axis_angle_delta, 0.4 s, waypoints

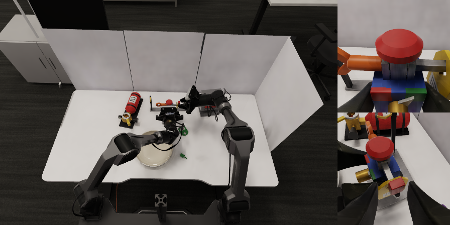R 481 -83 171, 25 78 -58, 95 -31 0, 32. L 471 -19 116, 92 7 -39, 7 -100 0, 48. Camera -153 -35 1028, 55 2 -83, 5 -100 1

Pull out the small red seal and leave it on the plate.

right position: 0.6 0.8 -0.2; rotation: -0.01 -0.32 -0.95 1.1; gripper: 3.1
left gripper: 3.7
